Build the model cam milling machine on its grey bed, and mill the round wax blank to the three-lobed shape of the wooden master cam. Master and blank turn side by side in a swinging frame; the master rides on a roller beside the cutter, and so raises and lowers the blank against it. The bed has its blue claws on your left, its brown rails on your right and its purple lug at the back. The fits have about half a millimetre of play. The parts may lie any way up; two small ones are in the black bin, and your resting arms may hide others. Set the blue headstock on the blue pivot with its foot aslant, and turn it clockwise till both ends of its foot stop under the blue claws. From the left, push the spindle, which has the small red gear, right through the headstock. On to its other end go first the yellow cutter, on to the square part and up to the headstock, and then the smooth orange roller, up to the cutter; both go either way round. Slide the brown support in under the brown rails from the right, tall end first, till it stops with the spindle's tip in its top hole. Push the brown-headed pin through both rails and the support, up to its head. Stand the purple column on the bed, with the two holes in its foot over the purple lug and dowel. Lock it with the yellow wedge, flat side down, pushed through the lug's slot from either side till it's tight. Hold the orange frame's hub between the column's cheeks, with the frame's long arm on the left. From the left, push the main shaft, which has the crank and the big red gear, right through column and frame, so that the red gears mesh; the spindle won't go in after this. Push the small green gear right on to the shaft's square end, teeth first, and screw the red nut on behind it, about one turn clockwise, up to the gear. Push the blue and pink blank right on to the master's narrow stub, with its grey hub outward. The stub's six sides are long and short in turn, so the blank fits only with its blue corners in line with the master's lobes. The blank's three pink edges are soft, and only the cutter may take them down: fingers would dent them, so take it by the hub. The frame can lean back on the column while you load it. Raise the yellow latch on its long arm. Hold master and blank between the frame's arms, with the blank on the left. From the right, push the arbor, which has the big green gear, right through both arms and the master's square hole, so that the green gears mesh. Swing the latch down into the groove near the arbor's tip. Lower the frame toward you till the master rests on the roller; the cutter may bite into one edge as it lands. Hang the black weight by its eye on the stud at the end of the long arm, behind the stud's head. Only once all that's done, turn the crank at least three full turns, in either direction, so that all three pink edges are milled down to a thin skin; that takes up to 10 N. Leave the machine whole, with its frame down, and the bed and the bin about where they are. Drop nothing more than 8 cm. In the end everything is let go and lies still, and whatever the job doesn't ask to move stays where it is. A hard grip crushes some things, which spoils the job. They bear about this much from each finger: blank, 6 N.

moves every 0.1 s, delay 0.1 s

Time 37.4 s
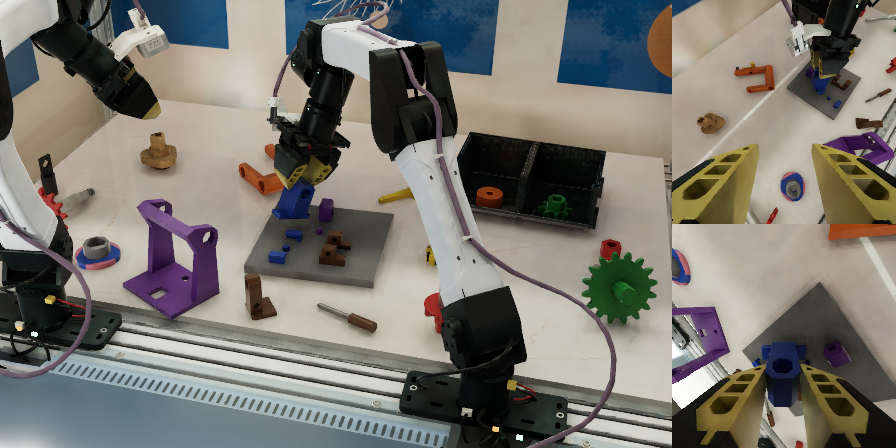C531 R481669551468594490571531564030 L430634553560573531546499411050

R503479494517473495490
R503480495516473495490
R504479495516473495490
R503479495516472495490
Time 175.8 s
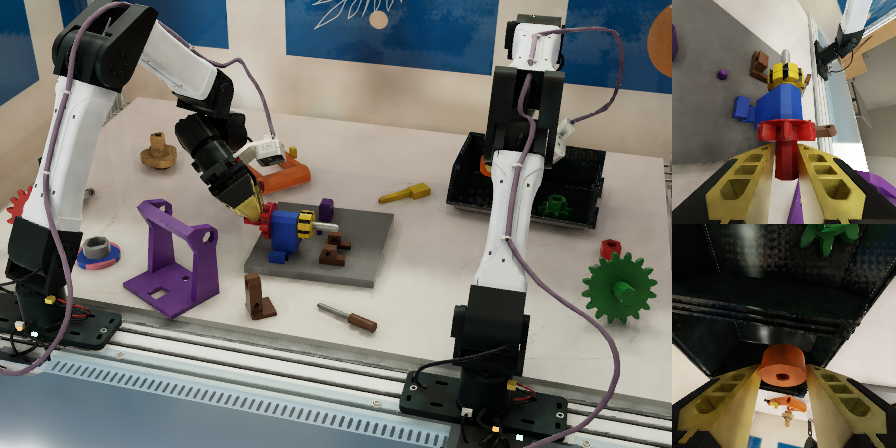C531 R564673581478596519477514404044 L469673536560551438487430430020

R498522491492500502490
R498522492493500502490
R498522493493500502490
R499521495494500502490
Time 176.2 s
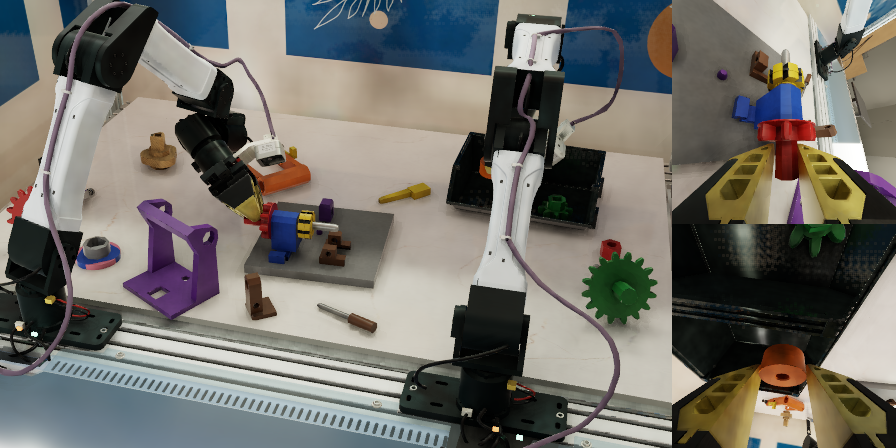C531 R564673579477596516477511403044 L469673536560551438487430430020

R499518496495500501490
R500512498497500501490
R500503500
hold
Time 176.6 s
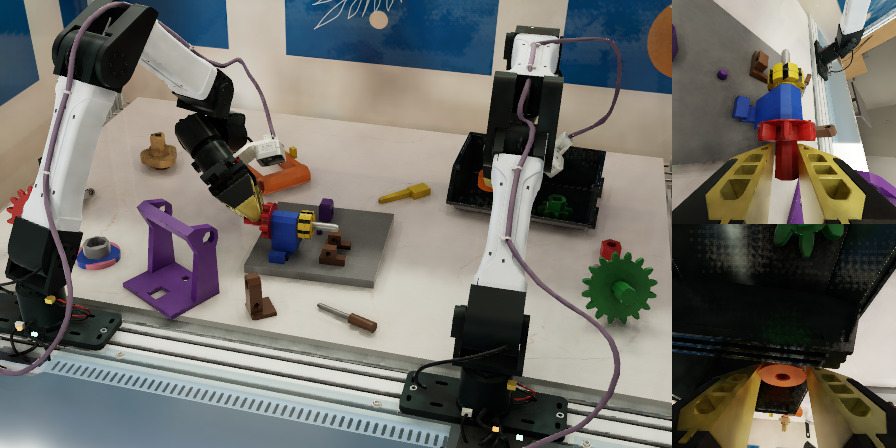C531 R563679578476596512477506403044 L469673536560551438487430430020

hold
R500483509507498498490
R499466517514496497490
R496451524521492496490
R493435531528489494490
R489426534532486494490
R491433527528488495490
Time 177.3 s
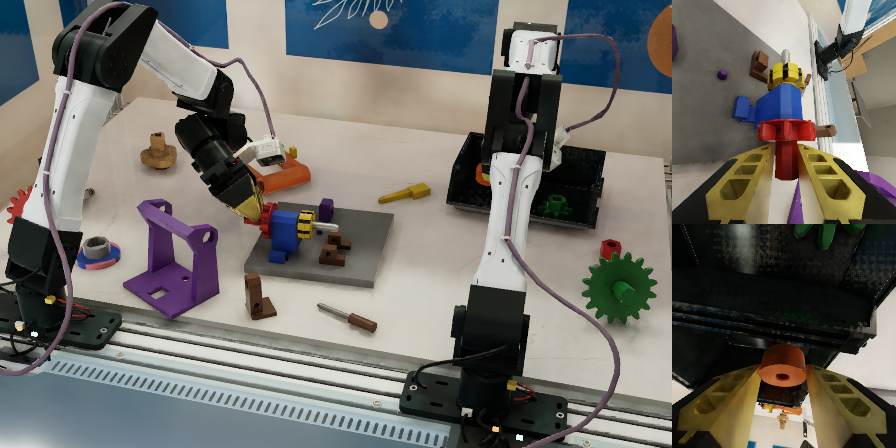C531 R562673582477595520483517403044 L469673536560551438487430429020

R490439525527487496490
R489452522525484497490
R486457522525480496490
R482457521526477496490
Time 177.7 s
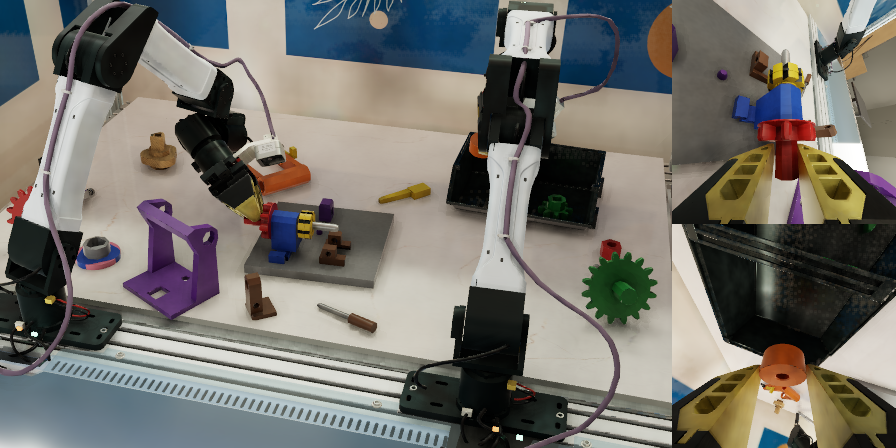C531 R559665586475592530495530405044 L469673536560551438487430429020

R480455520527475495490
R480455518528474495490
R481455518528474495490
R481457517528474495490
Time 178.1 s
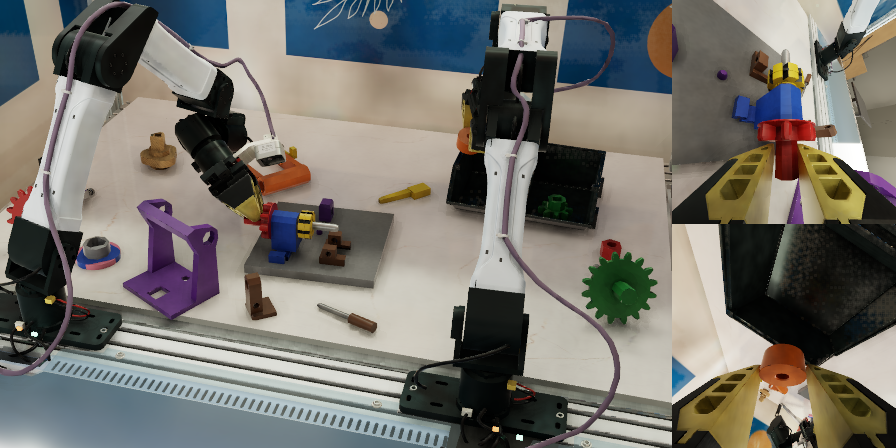C531 R553664587469588535515541410044 L469673536560551438487430429020

R481458516529474495490
R480459513529474495490
R479457513530474495490
R479456514531474495490
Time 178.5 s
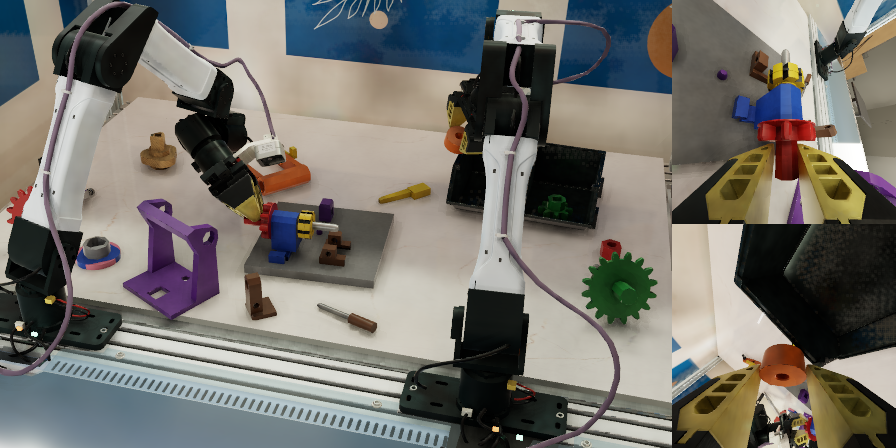C531 R548664587463585537532550419044 L469673536560551438487430429020

R479455513531474495490
R479456511531474495490
R479457509532474495490
R480457508532475495490
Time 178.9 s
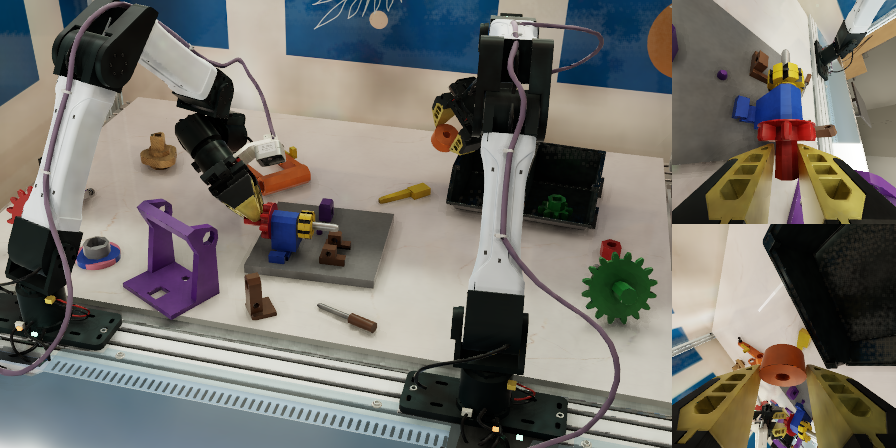C531 R543663587455580540548559435044 L469673536560551438487430429020

R480456508533475495490
R479455508534475495490
R478456506534475495490
R478456505535475495490
